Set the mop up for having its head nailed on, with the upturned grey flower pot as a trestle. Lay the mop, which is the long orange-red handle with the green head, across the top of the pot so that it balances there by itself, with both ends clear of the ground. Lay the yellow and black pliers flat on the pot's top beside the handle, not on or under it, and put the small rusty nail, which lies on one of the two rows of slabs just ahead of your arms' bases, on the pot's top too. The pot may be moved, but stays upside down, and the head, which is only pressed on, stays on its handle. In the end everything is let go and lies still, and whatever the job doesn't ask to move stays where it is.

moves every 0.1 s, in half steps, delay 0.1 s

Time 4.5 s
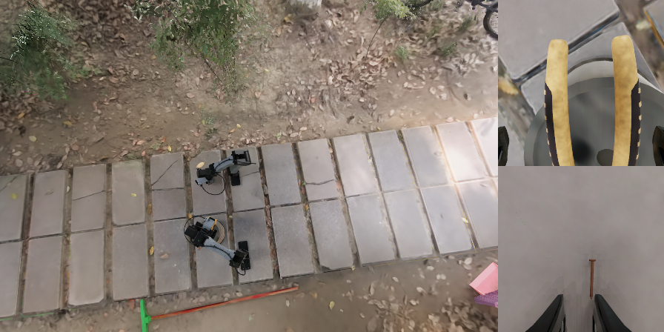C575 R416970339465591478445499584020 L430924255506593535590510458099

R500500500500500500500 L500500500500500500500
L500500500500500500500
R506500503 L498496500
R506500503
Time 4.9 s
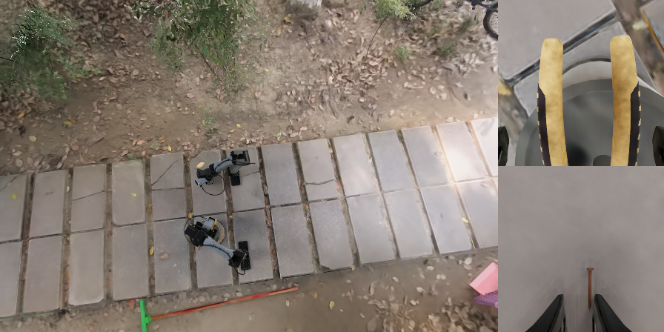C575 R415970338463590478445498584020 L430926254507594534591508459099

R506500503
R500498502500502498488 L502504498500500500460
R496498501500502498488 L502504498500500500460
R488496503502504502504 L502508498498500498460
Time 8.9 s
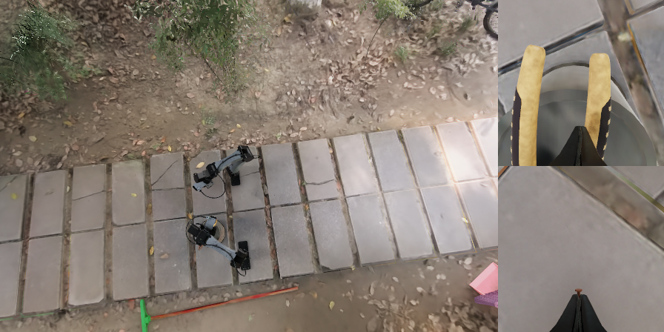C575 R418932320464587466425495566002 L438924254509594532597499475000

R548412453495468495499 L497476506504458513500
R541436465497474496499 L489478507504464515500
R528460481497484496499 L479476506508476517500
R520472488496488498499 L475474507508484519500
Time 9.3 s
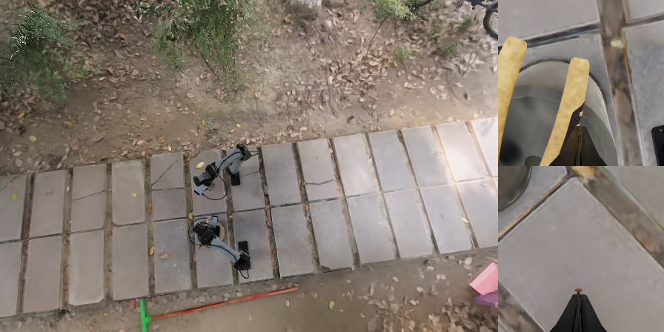C575 R423923314471588462418497557002 L442924254507595531600495491000

R513478494494492499499 L475474505508490519500
R511476491494492501499 L475474505508494519500
R507474489492492503499 L475474507510496519500
R505472489491492505499 L475474507510496519500
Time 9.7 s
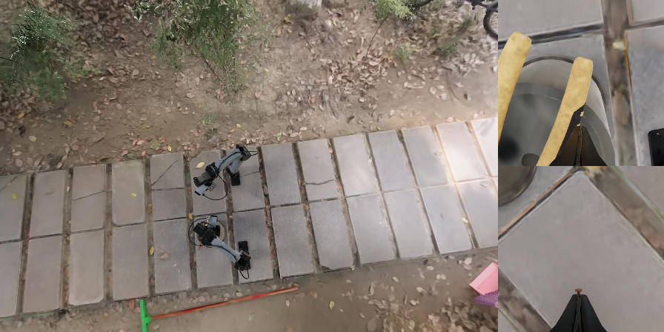C575 R424923315473589463417498556002 L442924254506595531600495494000

R505476491491492505499 L479476506508498519500
R505484495496494503499 L483482504506498513500
R504490497 L488490503503498508500
R502494498 L492496503
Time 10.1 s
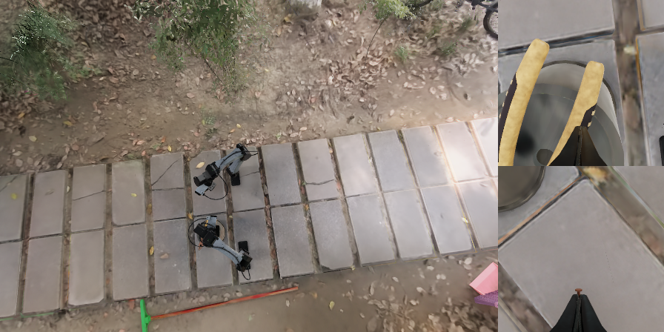C575 R425920313473587459415499553002 L439921255499594534600503495000

L496496501
hold
hold
hold
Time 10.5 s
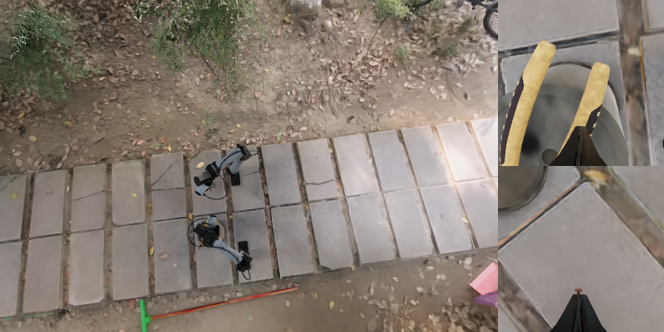C575 R425920313472587459415498553002 L439921255497594534600504496000

hold
hold
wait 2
L500502500500504498540
L498502500500508498540
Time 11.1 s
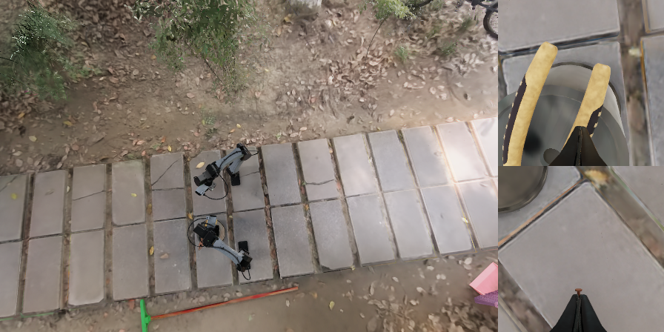C575 R425920313472587459415498553001 L439921255497594534600505496014

L492502499500518500540
L486506498498524500540
L480508496498532498540
L480510496500538498534
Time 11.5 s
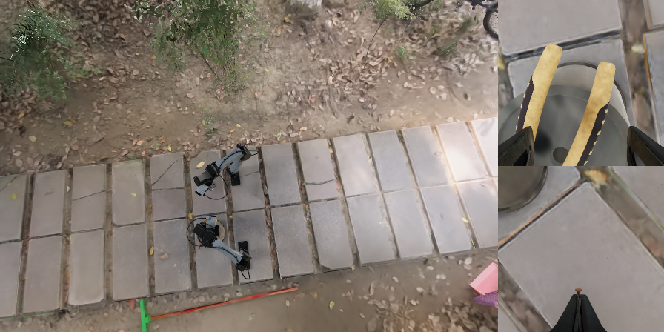C575 R425920313472587459415498553001 L436920255498594533599507488081

L482508496500542498517
L486508496502544498507
L490512499502540496500
L494518497503536494500
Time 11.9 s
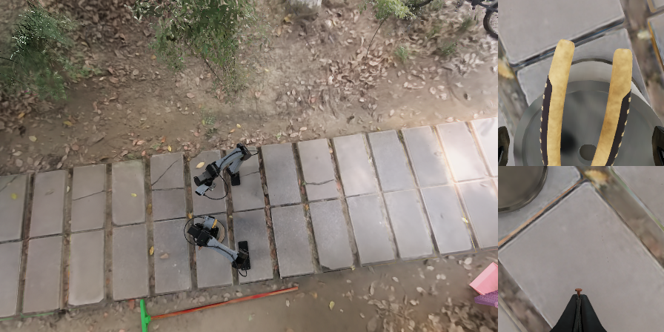C575 R425920313472587459415498553001 L431920254501594533595510471098

L500528498501528492500
L504532500501520490500
L506538503501512490500
L508548501501508488500
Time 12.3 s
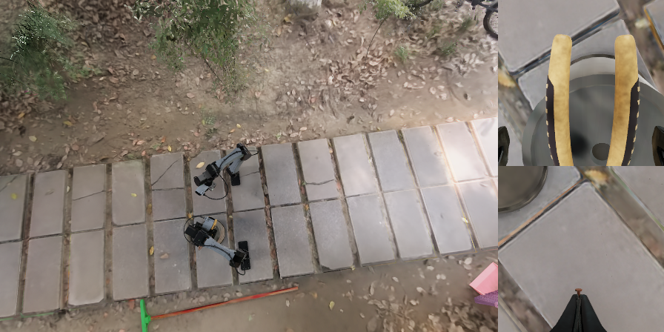C575 R425920313472587459415498553001 L430923254505595532591509461098

L508552501500504486500
L504548502501504488500
L501538504501502490500
L501534504501502490500
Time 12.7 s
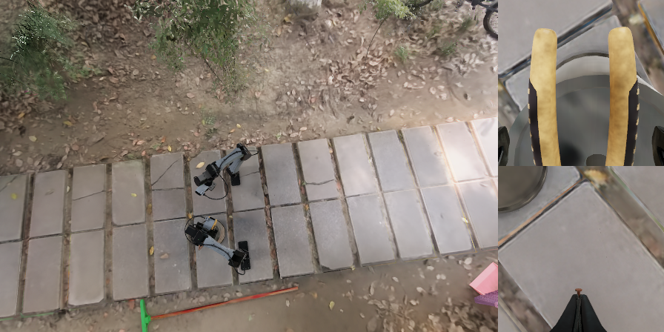C575 R425920313472587459415498553001 L430928253507595531591506459098

L504528502503502490500
L506524503503502490500
L508520501501502490500
L508518501501500490500
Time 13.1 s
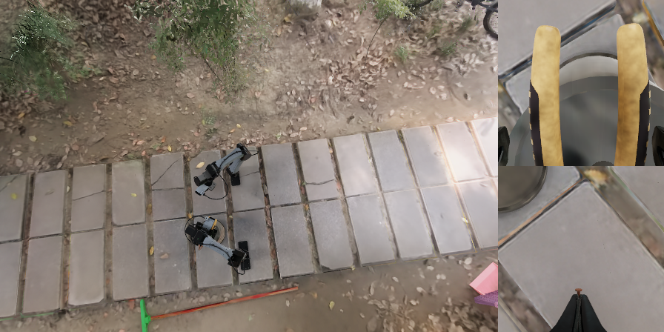C575 R425920313472587459415498553001 L430929254508595531591506459098

L508518501501500490500
L508518501501500490500
L506516501501500492500
L504510500
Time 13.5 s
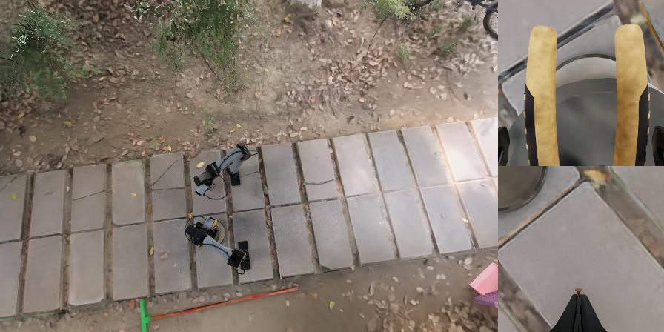C575 R425920313472587459415498553001 L431931254510594531591503459098

hold
hold
hold
hold
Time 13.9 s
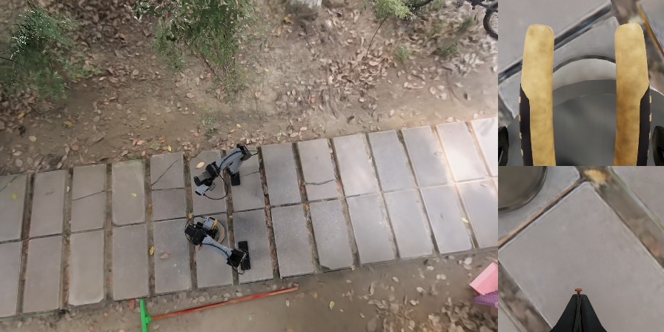C575 R425920313472587459415498553001 L431932254511594532591503459098

L502500500500502500460
L502500500500502500460
L504500499500500498460
L500500500500500500460
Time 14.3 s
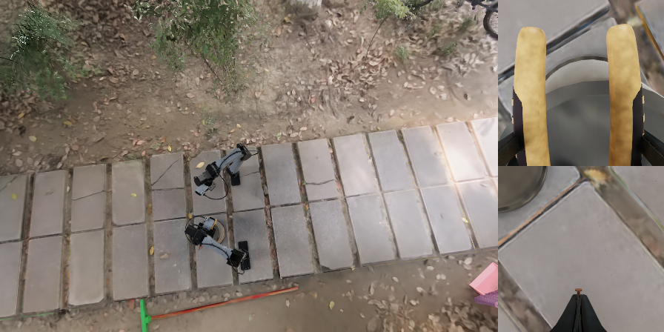C575 R425920313472587459415498553001 L431932254512594532591502459070

L498500500500500500460
L498500500500500500460
L498494500500500502490
L498486500
L498470500503500506490
L498452500503500508490
L502440500505494511490
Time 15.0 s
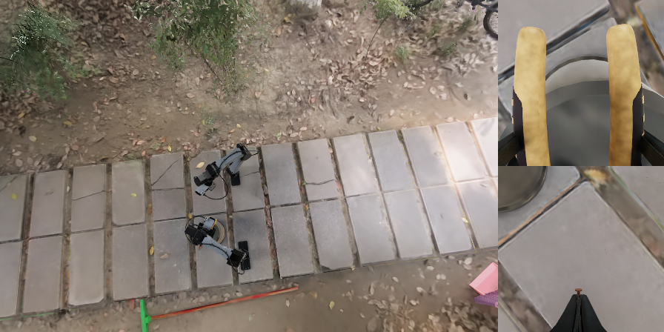C575 R425920313472587459415498553001 L431931254512594532591502459070

L506430503504488513490
L518442504503472508490
L530448504501460504490
L538454503501450504490
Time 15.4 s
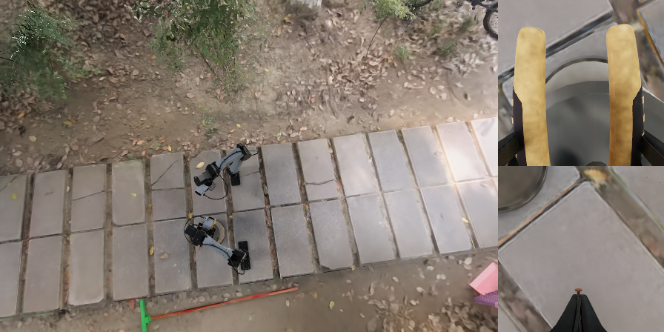C575 R425920313472587459415498553001 L431927254509594533594503465070

L540468501500444502490
L528476499500450502490
L512480501500456504490
L496478503501470508490
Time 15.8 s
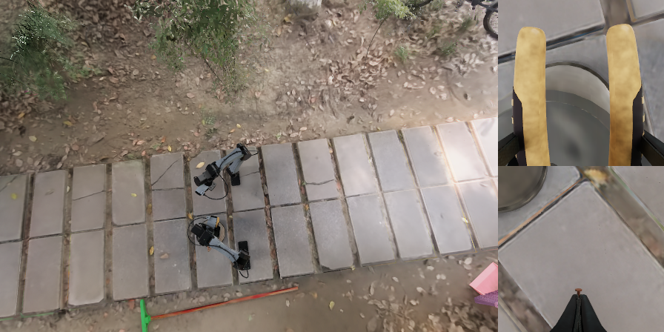C575 R425920313472587459415498553001 L439925254507594533599498485070

L492478503503480510490
L492476501503488512490
L494474499503492512490
L494474499503494512490
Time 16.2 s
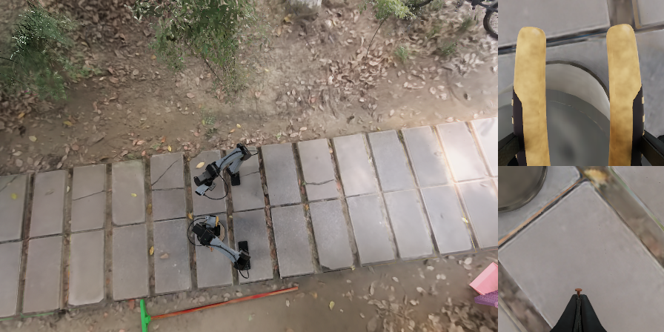C575 R425920313472587459415498553001 L439926255506594533600496494070

L494474499503496512490
L496476500503498512490
L494480501503498510490
L494486503503500508490
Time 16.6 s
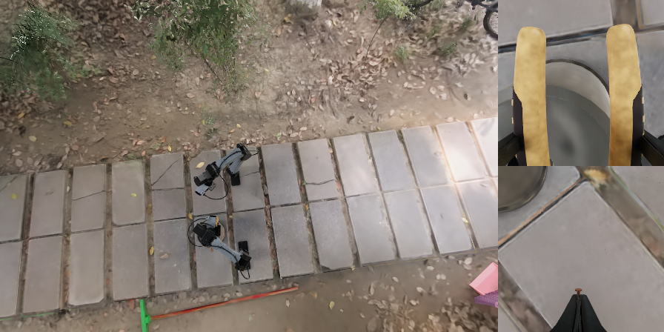C575 R425920313472587459415498553001 L440924254502594533600499495070

L492490503
L493494505
L496496503
hold
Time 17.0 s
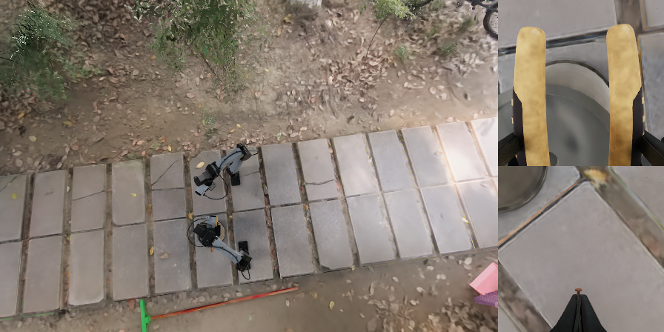C575 R425920313472587459415498553001 L439923254499594534600502496070

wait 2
L500504500
L500508500
L500516500
L502526500500500496490
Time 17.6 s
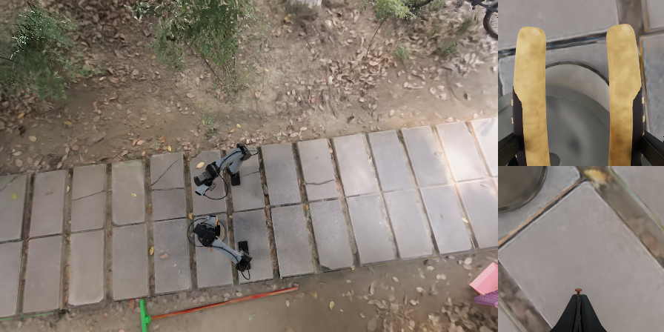C575 R425920313472587459415498553001 L438923255499594534600503496070

L504538499
L506546497499500494490
L506546497
L504540499
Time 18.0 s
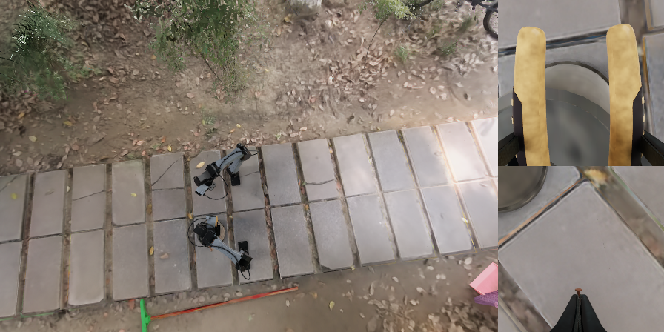C575 R425920313472587459415498553001 L438928255500594534600502496070

L504530500
L504524500
L504518499
L506516497
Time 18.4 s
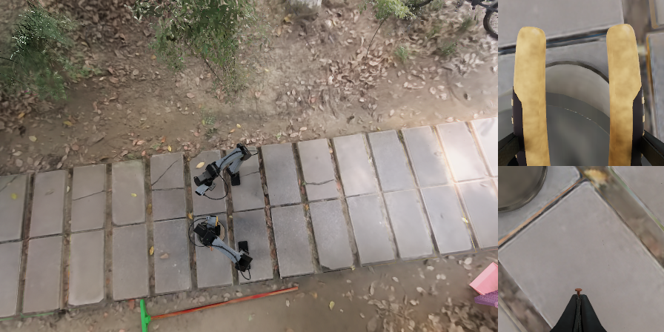C575 R425920313472587459415498553001 L438930255499594534600503496070

L508512497499500494525
L509512495499500494525
L511512495499500494522
L511514495499500494500
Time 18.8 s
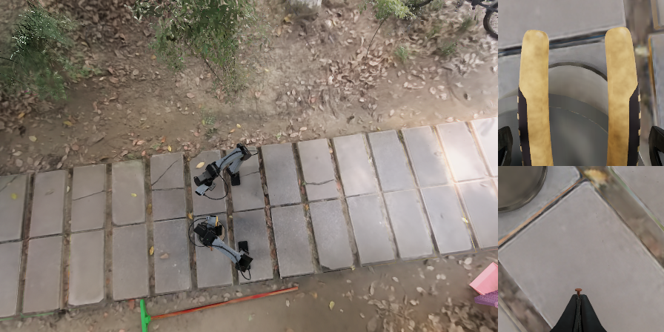C575 R425920313472587459415498553001 L437930255498594535600504496094

L511506495499500494500
L509496495499500496500
L509468493498500502500
L508442487499498508500
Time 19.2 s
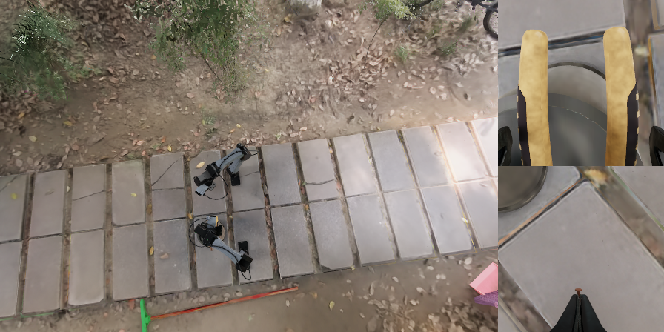C575 R425920313472587459415498553001 L438929255498594535600504496094

L500418464498486520500
L499414439495476528500
L495436397486450529495
L484458365482430530495
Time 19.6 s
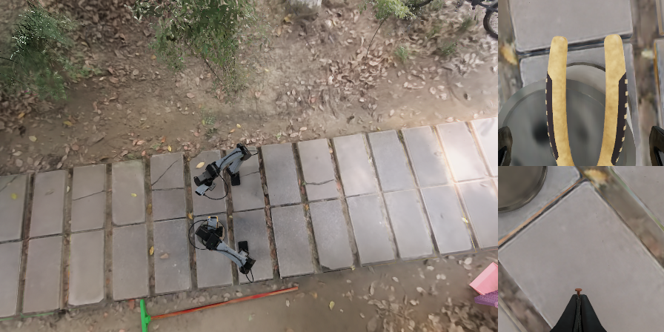C575 R425920313472587459415498553001 L438915250481591537598519503092

R504500484498496500499 L470488333475406525489
R508500467498492500499 L466514319470390518492
R517498426496484500499 L459528312466380514488
R523498396496478501499 L457528309462376512492
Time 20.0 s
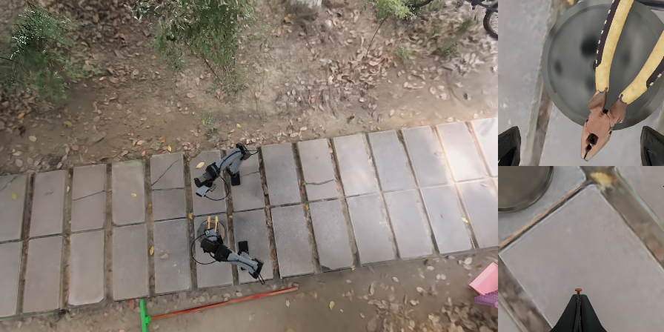C575 R427921309476587457412499548001 L435912225456589513583534545079

R524490366492474503499 L457522305460374511488
R522478350487474504499 L458514303458372511492
R519472341485474506499 L460512302457372507488
R520472337485474506499 L462512302455372503492
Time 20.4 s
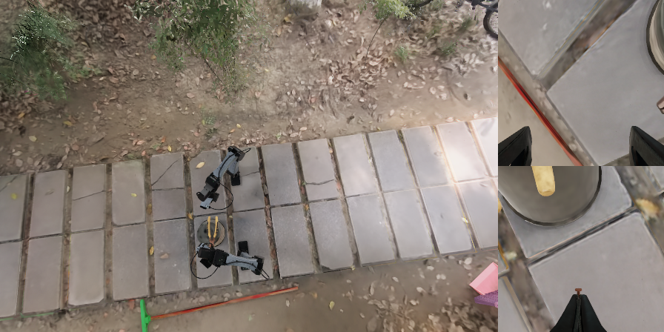C575 R434923286486587453404500529001 L430915197460587470542546578064

R521474345485474504499 L466506315458380501489
R520474353485474504499 L471492325458388501493
R514476387488480503499 L483486363464410502494
R512476417488484501499 L497486395468430498500
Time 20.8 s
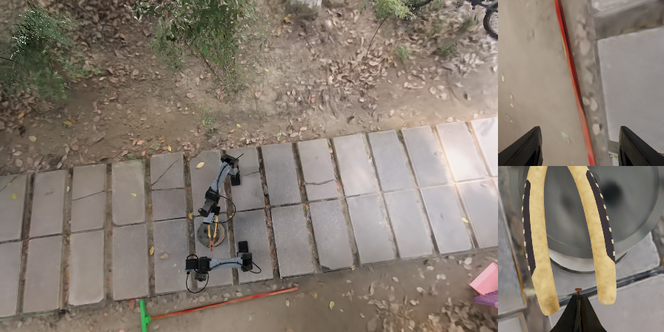C575 R438922263492585449401500514001 L423918172488581442496558581052

R508480455490490501499 L510488437476458497500
R505480474492494501499 L515488462482476496500
R502482484494496501499 L515490476487486494500
R501482488494496499499 L513492479489490495500
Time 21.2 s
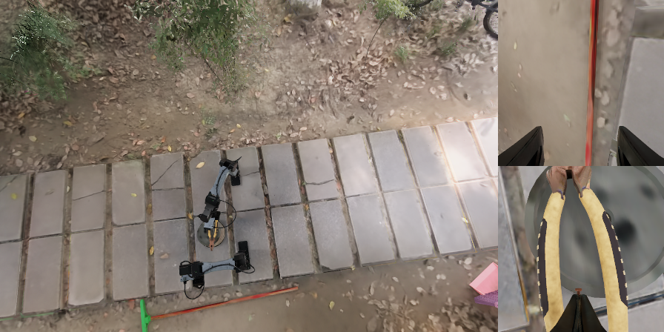C575 R439921259494585447401500512001 L423918166497577437484562577051

R499484488494496499499 L510492481489492495500
R501486488494496499499 L510494481489492493500
R499488490 L508494485491494493500
R499492494 L503498488493496495500
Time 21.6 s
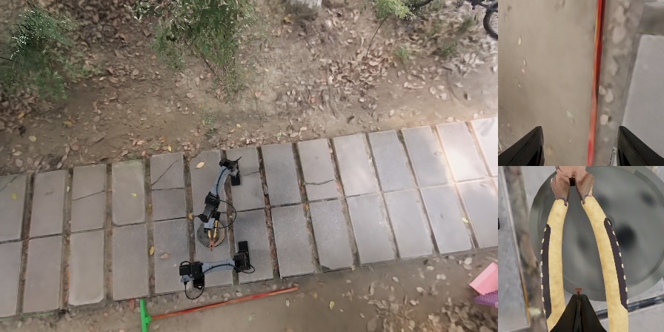C575 R439920257494583445401500511001 L424917165499575434483565574051

R499496496 L503500494
hold
hold
hold
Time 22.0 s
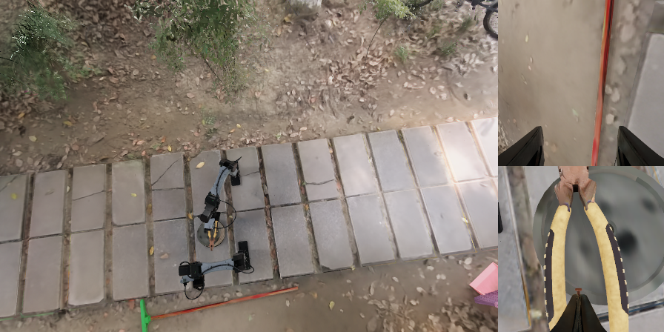C575 R440919257495583445400501510001 L424916164500574432483567572051

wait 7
R499502496502500500499 L500510496504500499500
R499506490504498500499 L499516490506500501500
R496514479508496499499 L495534475510502501500
R495522473514494500499 L486548468513506506500
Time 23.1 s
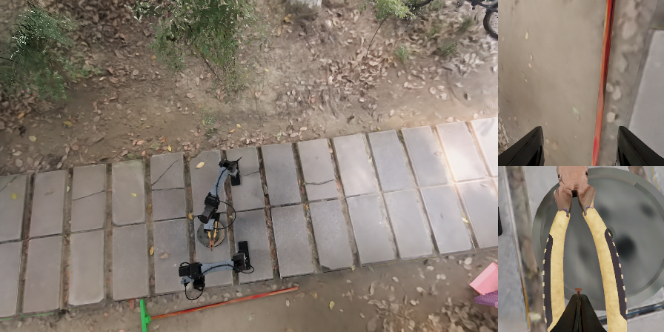C575 R439919254495583444400500509001 L425919162503574433483566573051

R497532471518492498499 L477564455521508511500
R501540474520492498499 L466570446524512517500
R506546485518492498499 L459574439526514521500
R509546493516494500499 L449578435527516523500
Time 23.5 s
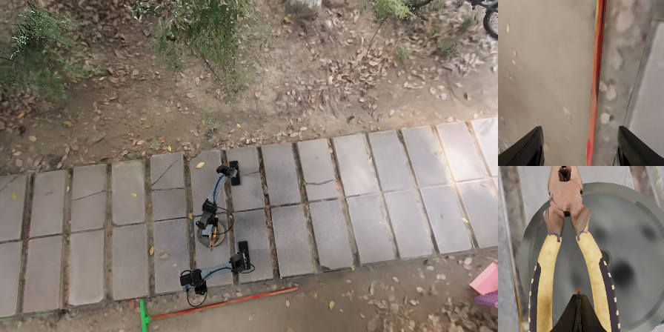C575 R437923247497586449400501506001 L426932152505581441482558579051

R510544503512496499499 L444580435527518523500
R509542505510496501499 L438588432527518523500
R507540507508498501499 L438594432530520522500
R507544509508498501499 L440594432530520522500
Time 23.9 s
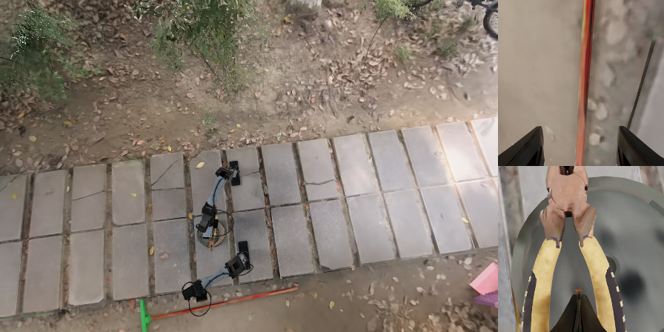C575 R437928247498587451400501505001 L424946140500589453480546587051

R507538509508498501499 L440590430527520523500
R507532507506498501499 L440586430525518523500
R505524507 L438578430525518525500
R507522507506500501499 L435570426523518527500
